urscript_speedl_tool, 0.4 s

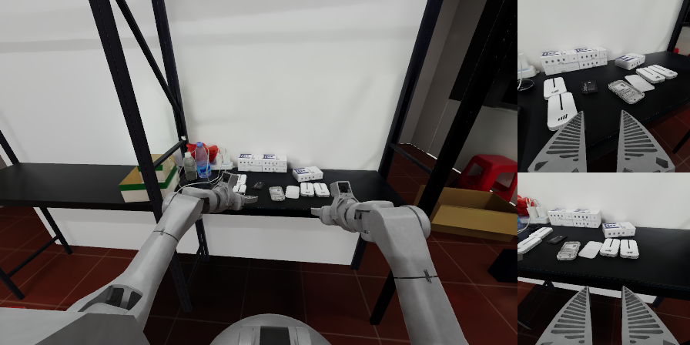R 230 492 633, -8 56 82, 100 0 9, 53. L -48 506 748, 43 47 77, 87 0 -48, 61. Base. Camera 557, 0 46 89, 100 1 0

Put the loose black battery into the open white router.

speedl(in_tool([0.000, 0.000, 0.000, 0.00, 0.00, 0.00]), a=5) # right
rq_move(144) # right
speedl(in_tool([0.000, 0.000, 0.000, 0.00, 0.00, 0.00]), a=5) # left
rq_move(128) # left
set_base([0.039, -0.031, 0.044])
